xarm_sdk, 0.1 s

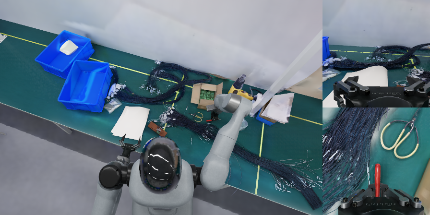R 494 -382 19, -1 0 -100, 99 17 -1, 11. L 306 208 168, 95 -18 -24, -18 -98 1, 102. Camera -119 -12 1398, 46 2 -89, 3 -100 -1
right.set_servo_cartesian([493.7, -381.6, 19.4, -179.7, 0.0, 99.6])
right.set_gripper_position(89)
left.set_servo_cartesian([305.6, 208.2, 168.4, 177.9, -76.0, -8.2])
left.set_gripper_position(850)

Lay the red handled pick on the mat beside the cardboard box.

right.set_servo_cartesian([496.7, -380.4, 15.5, -180.1, 0.0, 99.8])
right.set_gripper_position(0)
